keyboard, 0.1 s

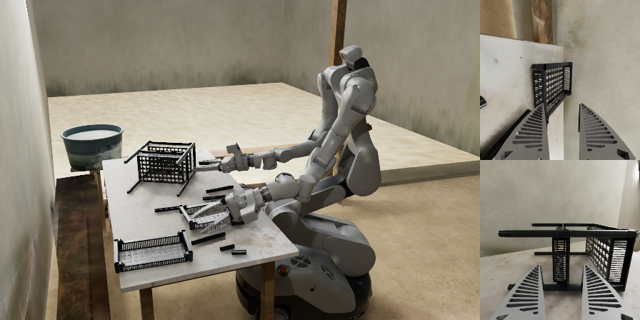R -193 725 1899, -98 15 13, 14 0 99, 74. L -140 721 1321, -92 38 -14, -36 -92 -12, 62. Base. Camera 828, 0 34 94, 100 0 0

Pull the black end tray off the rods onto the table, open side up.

L> d1 r4 w1 x1
